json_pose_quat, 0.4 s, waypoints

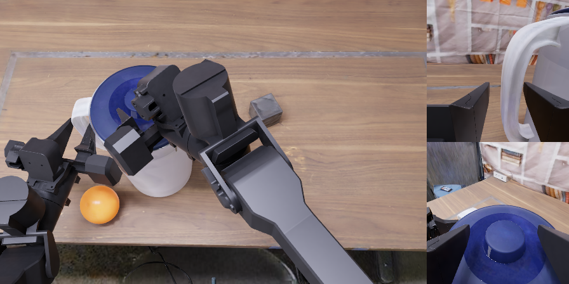R 455 103 303, 64 66 -40, 71 -70 -1, 69. L 468 229 191, 97 -22 -7, -21 -97 10, 35. Camera 152 1 794, 43 0 -90, 0 -100 0
{"right": {"position": [0.455, 0.103, 0.303], "rotation": [0.217, -0.773, -0.321, -0.503], "gripper": 0.069}, "left": {"position": [0.468, 0.229, 0.191], "rotation": [0.112, 0.729, -0.043, 0.674], "gripper": 0.035}}

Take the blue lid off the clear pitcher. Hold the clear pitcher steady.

{"right": {"position": [0.458, 0.104, 0.298], "rotation": [0.218, -0.771, -0.320, -0.506], "gripper": 0.070}, "left": {"position": [0.476, 0.228, 0.191], "rotation": [0.113, 0.729, -0.041, 0.674]}}
